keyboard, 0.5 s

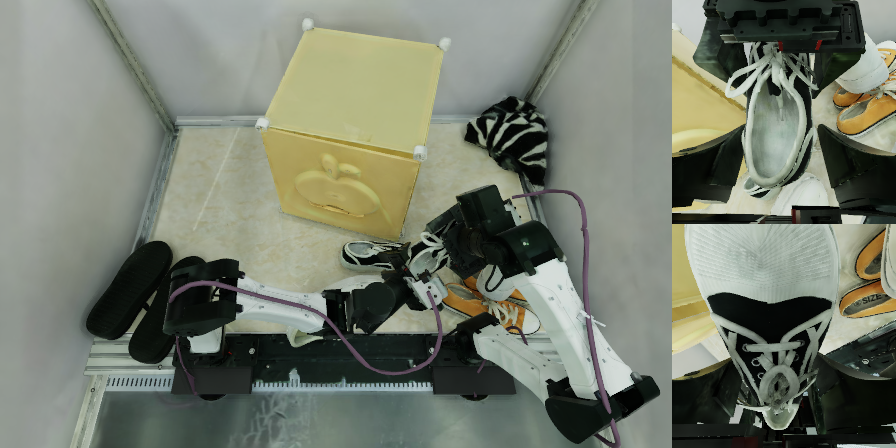R 213 720 353, -5 85 52, 55 46 -70, 82. L 165 735 319, 75 6 66, 56 49 -67, 86. Camera 945, -2 87 49, 100 2 0

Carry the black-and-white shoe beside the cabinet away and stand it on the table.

R> a1 x40 L> d8 f1 w8
